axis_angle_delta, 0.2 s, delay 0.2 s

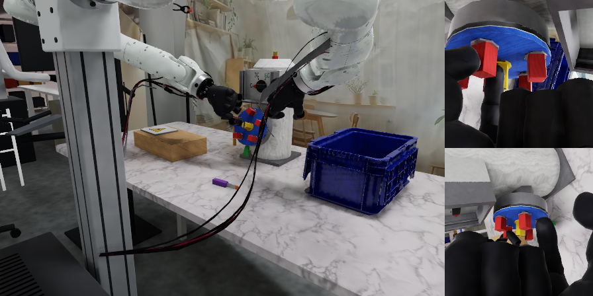R 481 -203 207, 57 4 -82, 5 -100 -1, 28, tips -17 -138 197, -5 -168 191, -30 -138 94, -13 -136 83, 2 -128 80. L 496 8 161, 63 4 -77, 6 -100 0, 16, tips -27 154 182, -18 166 177, -29 139 86, -18 136 76, 1 130 70. Camera -291 -662 371, 70 65 -29, 68 -73 0

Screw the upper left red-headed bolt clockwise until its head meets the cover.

right position: 0.0 0.0 0.0; gripper: 3.0; thumb: 0.1 0.0 0.0; index: 0.0 0.0 0.0
left position: 0.3 0.0 0.2; rotation: 0.94 0.03 -0.35 34.2; gripper: 0.0; thumb: 0.0 0.0 0.0; index: 0.0 0.0 0.0
